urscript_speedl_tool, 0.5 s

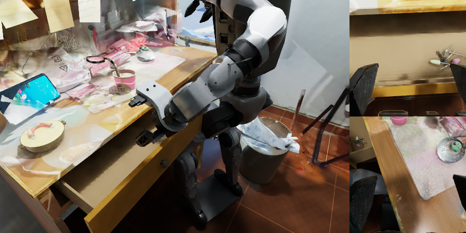R 69 196 807, -67 59 -46, -56 1 83, 82. L -54 342 384, -50 78 39, 61 0 79, 81. Camera 467, 0 62 79, 100 0 0

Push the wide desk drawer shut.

speedl(in_tool([0.000, 0.000, 0.000, 0.00, 0.00, 0.00]), a=5) # right
rq_move(0) # right
speedl(in_tool([-0.082, 0.001, -0.039, 0.02, -0.16, -0.09]), a=5) # left
rq_move(0) # left
